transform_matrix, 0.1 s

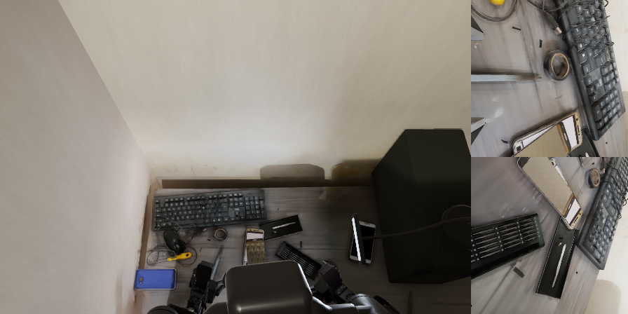R 182 -198 57, 61 43 -67, 57 -82 0, 107. L 207 135 48, 62 -25 -74, -37 -93 1, 76. Camera 8 44 1336, 44 -2 -90, -7 -100 -2
right matrix: 0.548 0.574 0.609 0.182 0.385 -0.819 0.426 -0.198 0.743 0.001 -0.669 0.057; gripper: 0.107
left matrix: 0.692 -0.366 0.622 0.207 -0.266 -0.931 -0.250 0.135 0.671 0.007 -0.742 0.048; gripper: 0.076

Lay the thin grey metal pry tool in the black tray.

left matrix: 0.688 -0.371 0.623 0.219 -0.277 -0.929 -0.247 0.131 0.670 -0.002 -0.742 0.039; gripper: 0.046
